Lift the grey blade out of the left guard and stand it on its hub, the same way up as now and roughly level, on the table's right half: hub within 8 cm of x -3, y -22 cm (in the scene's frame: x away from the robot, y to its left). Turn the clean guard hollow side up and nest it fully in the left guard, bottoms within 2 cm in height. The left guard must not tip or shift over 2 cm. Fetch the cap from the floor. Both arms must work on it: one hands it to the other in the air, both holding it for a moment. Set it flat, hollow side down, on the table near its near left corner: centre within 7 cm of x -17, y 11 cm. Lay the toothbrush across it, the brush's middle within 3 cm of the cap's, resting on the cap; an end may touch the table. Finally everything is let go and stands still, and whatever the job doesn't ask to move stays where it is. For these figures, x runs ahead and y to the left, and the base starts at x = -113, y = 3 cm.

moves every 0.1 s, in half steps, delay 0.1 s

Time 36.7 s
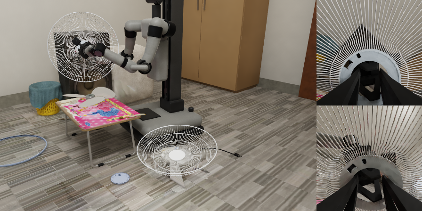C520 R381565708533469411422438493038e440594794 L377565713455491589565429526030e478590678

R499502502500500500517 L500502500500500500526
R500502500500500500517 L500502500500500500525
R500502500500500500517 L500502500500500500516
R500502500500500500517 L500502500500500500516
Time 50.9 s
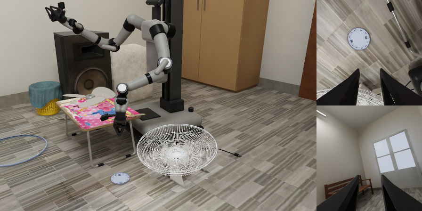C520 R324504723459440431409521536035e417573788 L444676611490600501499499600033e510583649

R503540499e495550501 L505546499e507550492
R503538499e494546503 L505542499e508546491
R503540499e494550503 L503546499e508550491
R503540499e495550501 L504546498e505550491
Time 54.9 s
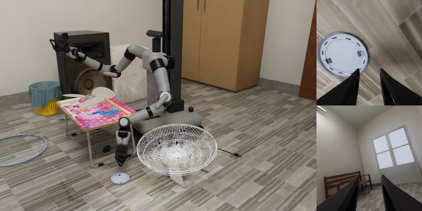C520 R324554723459440431409520536035e416623788 L444726613489599502499498600033e510633648

R500504500e496508502 L505506496e503510495
Re496506502 L505506499e506508494
Re496506502 L502504497e504506493
Re496506502 L501502498e504506493
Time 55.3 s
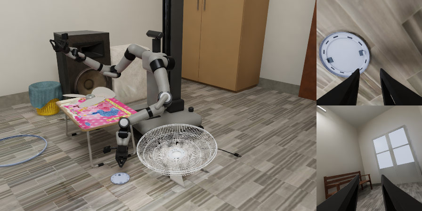C520 R324555723459440431409520536035e416624788 L445726612490600501499498600033e510634648

Re496506502 Le504506493
Re496506502 Le506506494
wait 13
L506520497500508500500
L511538497500516500500
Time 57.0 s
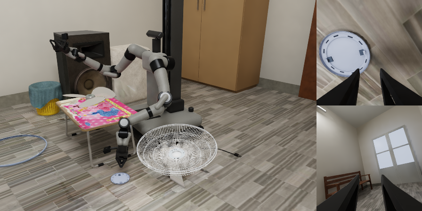C520 R324555723459440431409520536035e416624788 L445726611490599501499499600033e510634649

L514546499500516500500
L508544507501514498500
L500536507503510499500
L500530509503506499500
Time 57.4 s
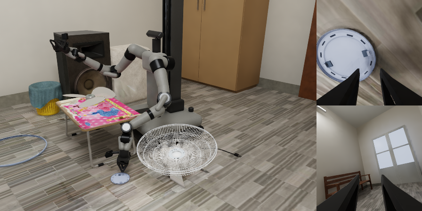C520 R324555723459440431409520536035e416624788 L448734609491600500507501600033e509635650

L493520505
L491520504
L492520502
L492520502
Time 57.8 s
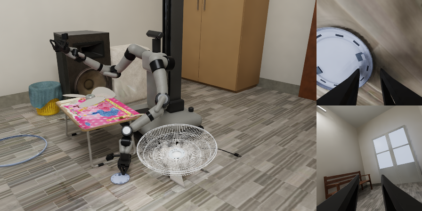C520 R324555723459440431409520536035e416624788 L448739610492600500509500600033e506636651

L492512502
L494506506
L498506508
L498506508
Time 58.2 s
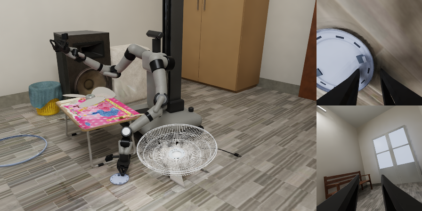C520 R324555723459440431409520536035e416624788 L447740609491600499509501600033e504637652

L498506508
L498506508
L498506508
L499506506
L500504504
L500504504
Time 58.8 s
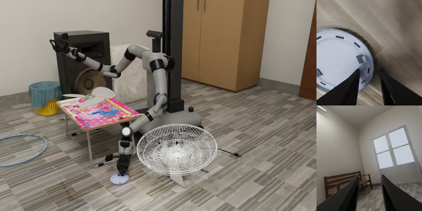C520 R324555723460440431409520536035e416624788 L447740609490600500509501600033e504637652

L500504504
L501504503
L501504503
L501504503
L502504501
L501504503
L501504503
L502504501
L502504501
hold
L502504501
hold
L502508501
L502510501
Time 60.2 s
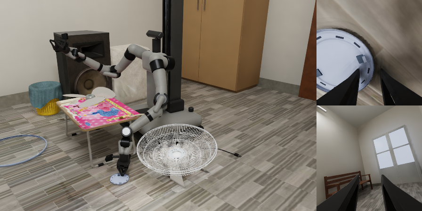C520 R324555722460440431409520536035e416624788 L447740609490600500509501600033e504637652

L501510503
L504510505
L506510506
L506510506
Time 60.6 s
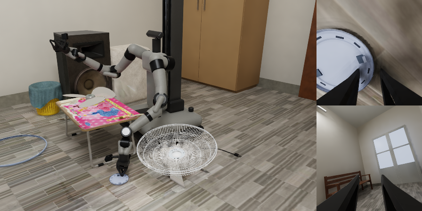C520 R324555722460440431409520536035e416624788 L446740609490600500509501600033e503637652

L507510504
L506510506
L506510506
L506510506
L506510506
L506510506
L506510506
L506510506
L507510504
L506510506502500501467
L506510506502500501467
L509510508501500498480
L516512505
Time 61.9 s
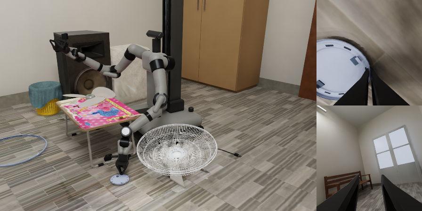C520 R324555722460440431409520536035e416624788 L445739609488599500510502599002e503637652

L518512506
L519510504
L517510503
L517510503
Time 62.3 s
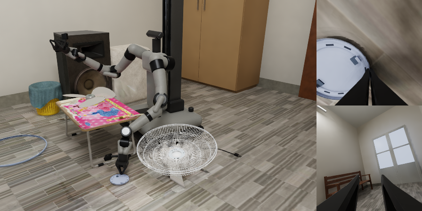C520 R324555722460440431409520536035e416624788 L445739609488599500510502599002e504637652

L517510503
L517510503
L517510503
L514510504
L514510504
L514510504
L515510502
L515510502
L515510502
L517510503
L515510502
L514510504
L515488502
L515466502
L505440487
L493416459
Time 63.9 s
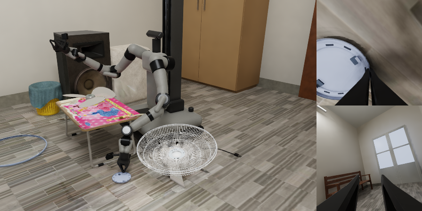C520 R324555722460440431409520536035e416624788 L448738614491600503510498599002e508636651

L484414452494500503498
L480424454494500503498
L487456470
L489476480
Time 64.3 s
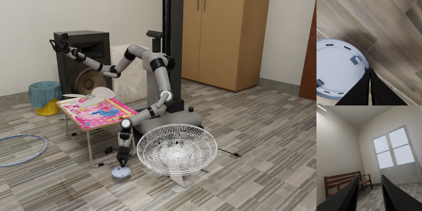C520 R324555722460440431409520536035e416624788 L447726609491600502510499600002e511631646

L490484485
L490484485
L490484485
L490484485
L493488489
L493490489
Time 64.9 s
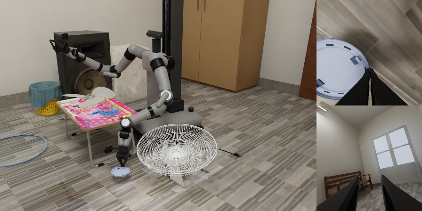C520 R324555722460440431409520536035e416624788 L447725608491600502510499599000e512630646

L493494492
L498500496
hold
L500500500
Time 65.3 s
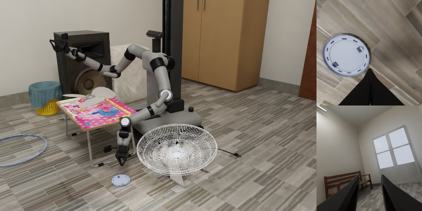C520 R324555722460440431409520536035e416624788 L446724607491600501510500599000e511630646

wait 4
L500520500500498500514
L498538499501496503514
L496550500501494505527
L494556503500494504517
L495546504501496503512
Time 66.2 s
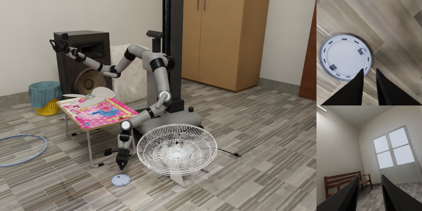C520 R324555722460440431409520536035e416624788 L447730606489599501506499600023e509632648

L493534508501500503505
L492524502
L493522500
L496522500
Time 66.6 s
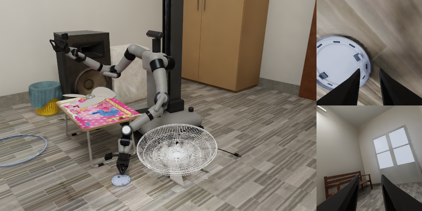C520 R324555722460440431409520536035e416624788 L447736607489599502505499600031e505635650

L494520499
L491518499
L489518498
L494514503
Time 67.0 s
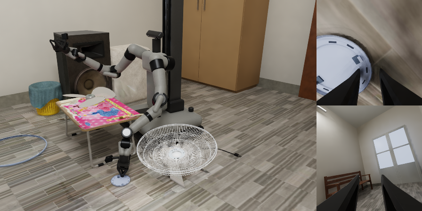C520 R324555722460440431409520536035e416624788 L446740606488599501505500600031e502636652

L497510510
L499510509
L502510508
L499510509
L499510509
L499510509
L499510509
L500508507
L500508507
L502510508
L500508507
L500508507
L500508507501500498468
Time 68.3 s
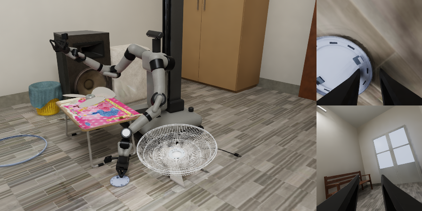C520 R324555722460440431409520536035e416624788 L445740605488599500505500600031e500636652

L500508507501500498468
L501510510503500499482
L508512509
L511512509
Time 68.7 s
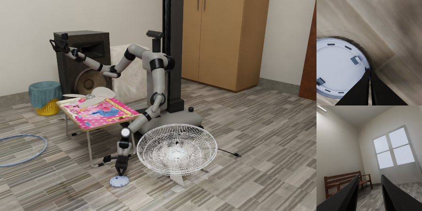C520 R324555722460440431409520536035e416624788 L444739605487599499505501600002e500636652

L511512509
L509512508
L510512506
L511512509
L511512509
L511512509
L510512506
L510512506
L511512509
L511512509
L511512509
L510512506
L509512508
L511512509
L511512509
L510502506
L509492505
L509484505
L505476496
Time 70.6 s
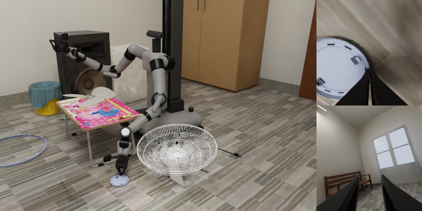C520 R324555722460440431409520536035e416624788 L444739607488599501505499600002e502636652

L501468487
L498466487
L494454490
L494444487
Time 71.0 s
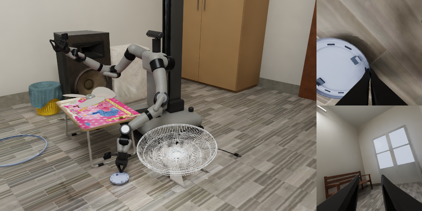C520 R324555722460440431409520536035e416624788 L444733607488599502505499600002e505634650

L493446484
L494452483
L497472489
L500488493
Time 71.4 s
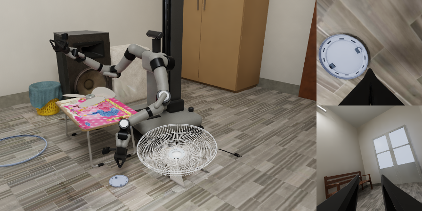C520 R324555722460440431409520536035e416624788 L443725606488599501505499600000e508631647

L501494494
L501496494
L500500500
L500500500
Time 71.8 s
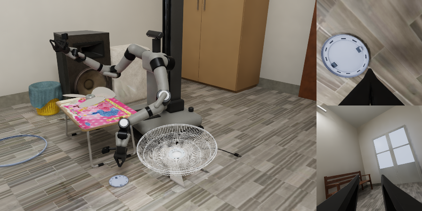C520 R324555722460440431409520536035e416624788 L443724606488599501505499600000e508631647

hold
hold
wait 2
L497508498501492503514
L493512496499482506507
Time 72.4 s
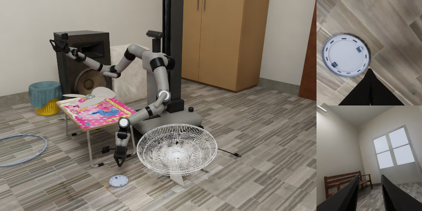C520 R324555722460440431409520536035e416624788 L443724606488599502504499600001e508631647

L489520491497472510508
L485528498497468512500
L485536503499462513510
L483538502498458515508
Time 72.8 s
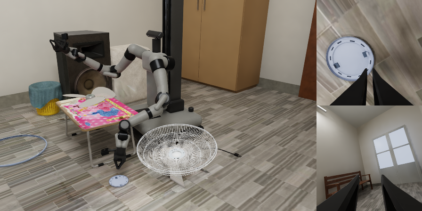C520 R324555722460440431409520536035e416624788 L440726603481598495485502599010e507636650

L485536503499460513510
L484532507500464512507
L485526505498472511507
L486520504499478509504
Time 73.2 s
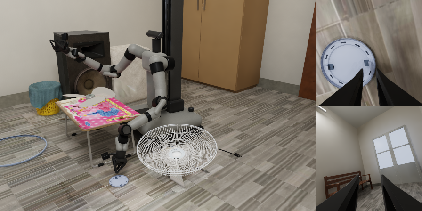C520 R324555722460440431409520536035e416624788 L438732602474596487457501590022e502643657

L492514502500488504500
L497508501
L497502498
hold
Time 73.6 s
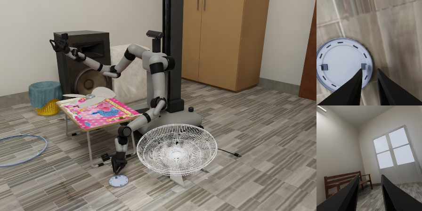C520 R324555722460440431409520536035e416624788 L437733602473595486453499588024e501645660

hold
hold
hold
hold
hold
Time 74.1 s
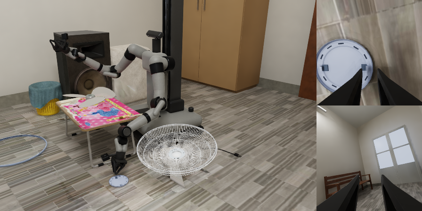C520 R324555722460440431409520536035e416624788 L436733602473595486453500588024e500645660

L500510500
L500518500
L501522503
L497518498
L493516496
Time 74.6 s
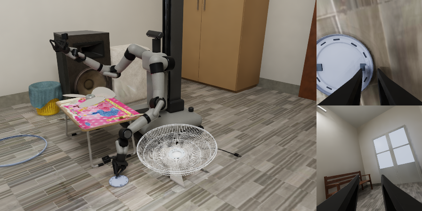C520 R324555722460440431409520536035e416624788 L438738603473595486452500588024e498644660

L494516499
L492510502
L495504504
L496502502
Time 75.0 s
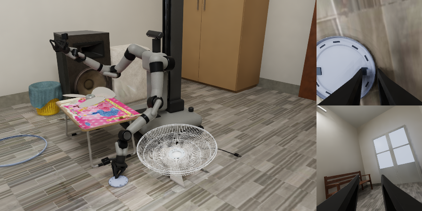C520 R324555722460440431409520536035e416624788 L437739601473595484452501588024e495643660

L501502503
L498502503
L501502503
L501504503
L501504503
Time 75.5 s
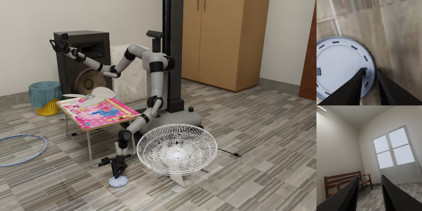C520 R324555722460440431409520536035e416624788 L436739602473595485452500588024e495643660

hold
hold
L500504500500500500475
L500504500500500500475
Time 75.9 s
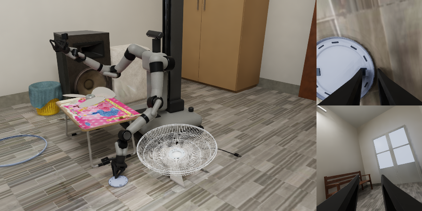C520 R324555722460440431409520536035e416624788 L436739602472595485452500588013e495643660

L503504502500500500487
L501504503500500500488
L503506502500500500488
L503502499
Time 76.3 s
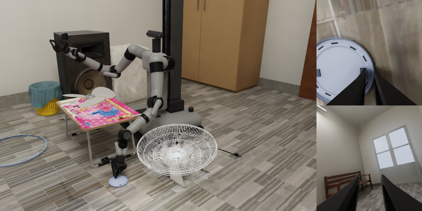C520 R324555722460440431409520536035e416624788 L436739602472595485452500588013e495643660

hold
hold
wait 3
L500492500
L500484500
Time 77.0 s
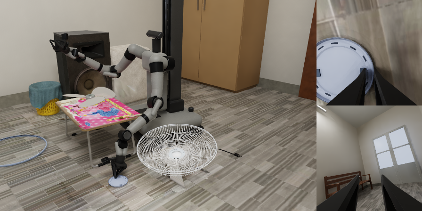C520 R324555722460440431409520536035e416624788 L436739602472595485452500588013e496644660

L499478497
L497474494
L497482494
L500492496
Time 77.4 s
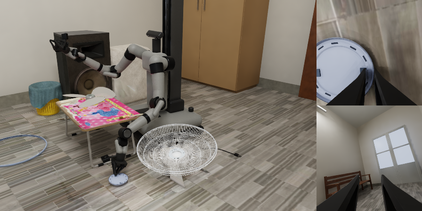C520 R324555722460440431409520536035e416624788 L436735602471595486452499588013e499645660

L499498497
hold
L496496495
L494494494
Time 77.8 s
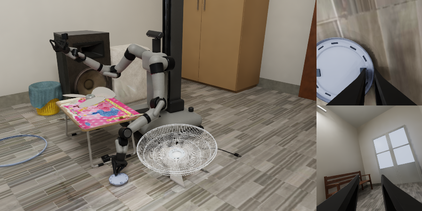C520 R324555722460440431409520536035e416624788 L437736603472595486452499588013e500645660

L498496496
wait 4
R500488500e500488500 L498486499e497486498
R500474500e500474500 L498472499e497472498
R500460500e500462500 L498460499e497460498
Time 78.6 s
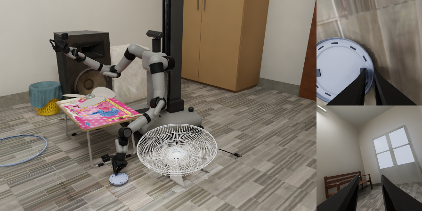C520 R324553722460440431409520536035e416622788 L437734603472595486452499588013e500643660

R500456500e500458500 L497456498e498456499
R500456500e500458500 L498456499e498456499
R500456500e500456500 L501458498e498456499
R500456500e500456500 L503458499e500456500
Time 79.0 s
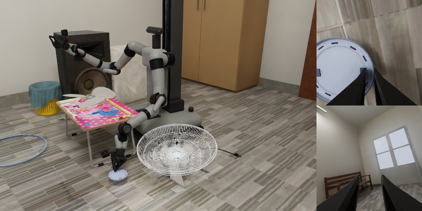C520 R324547722460440431409520536035e416617788 L436728602472595485452499588013e500637660

R500456500e500456500 L503456499e500456500
R500456500e500456500 L500456500e500456500
R502454501e499456502 L503458499e500456500
R502456501e499456502 L503458499e500456500
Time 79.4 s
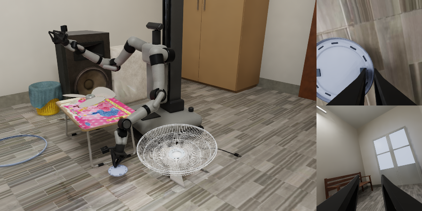C520 R324540722460440431409520536035e416610788 L436721602472595486452499588013e500630660

R500456500e500456500 L502458501e500456500
R500456500e500456500 L502458501e500456500
R500456500e500456500 L503458499e500456500
R500456500e500456500 L503458499e500456500
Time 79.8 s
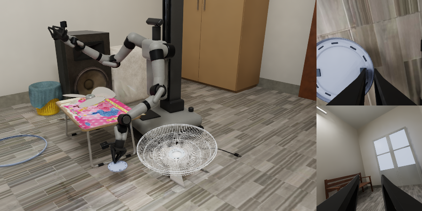C520 R324533722460440431409520536035e416602788 L436714602472595486452499588013e500623660

R500456500e500456500 L503458499e500456500
R500456500e500456500 L500456500e500456500
R500456500e500456500 L500456500e500456500
R500456500e500456500 L500456500e500456500
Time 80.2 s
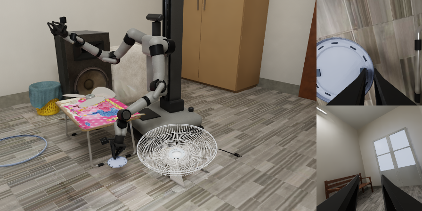C520 R324526722460440431409520536035e416595788 L436707602472595486452499588013e500616660

R500456500e500456500 L502458501e500456500
R500456500e500456500 L500458500e500456500
R500456500e500456500 L500456500e500456500
R500456500e500456500 L500456500e500456500
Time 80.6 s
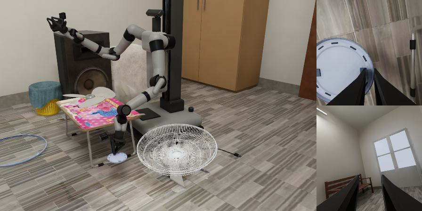C520 R324519722460440431409520536035e416588788 L436700602472595486452499588013e500609660

R500454500e500456500 L500456500e500456500
R500456500e500456500 L500456500e500456500
R500456500e500456500 L502456501e500456500
R500460500e500460500 L502462501e500462500
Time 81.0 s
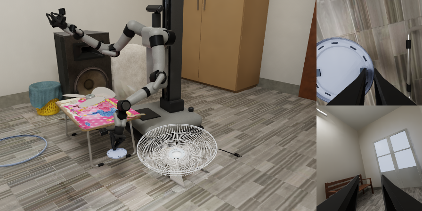C520 R324511722460440431409520536035e416581788 L436692602472595486452499588013e500602660

R500474500e500476500 L501476498e498476499
R500488500e500488500 L501490498e495486501
R500494500e502494501 L503500502e494492503
R500496500e502494501 L503500502e494492503
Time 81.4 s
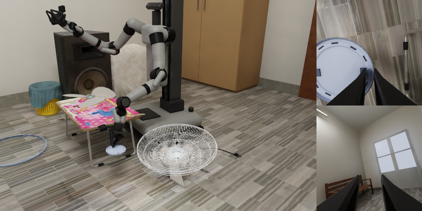C520 R324509722460440431409520536035e416578788 L435688602471595485452499588013e500599659

R500496500e502494501 L503500502e494494503
R500496500 L505502503
R500496500
Le494492503
Le494492503
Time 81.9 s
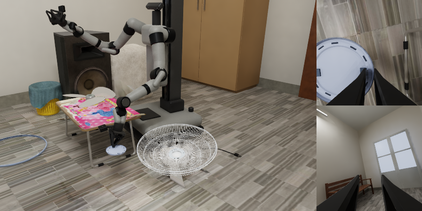C520 R324509722460440431409520535035e416578788 L436688602471595485452499588013e501599659

Le494492503
Le493492505
R509510489 L504476493502502504490
R517524475501502498500 L507456488505502507490
R525540464503504499500 L505420480506504513490
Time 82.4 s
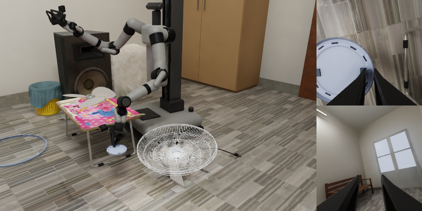C520 R325509721460440431409520536035e417579788 L437687602471595486453498588013e503599659

R526552459 L504398477508504518490
R529560454504504500500 L487378486509504524490
R532560452504506500500 L472372500512506528490
R537560447504506500500 L446380529514508531490
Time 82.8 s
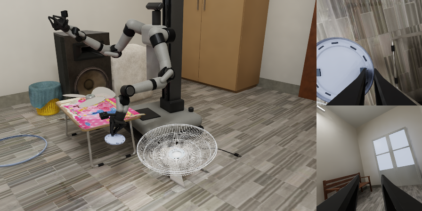C520 R330519713458442430410519539035e420585787 L435665599458590493457486589013e513598655

R536562449502506501500 L433390545516508532490
R536562449502506501500 L424396553518508533490
R536562449503506499500 L418396555517508535490
R538558450504506500500 L414392557517508535490
